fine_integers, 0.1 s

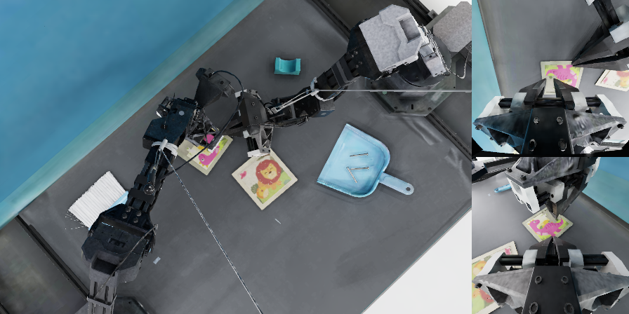R 189 -42 16, 43 73 -52, 86 -50 1, 0. L 237 12 29, 0 -3 -100, -98 -22 0, 16. Camera -37 123 1396, 12 -10 -99, -67 -74 0
18891,-4220,1639,-20680,-11903,-11628,0,23735,1248,2851,24344,-19564,301,1585

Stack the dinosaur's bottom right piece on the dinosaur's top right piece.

18832,-4314,1437,-20827,-11983,-11454,0,23706,1279,2545,24414,-19486,238,1594
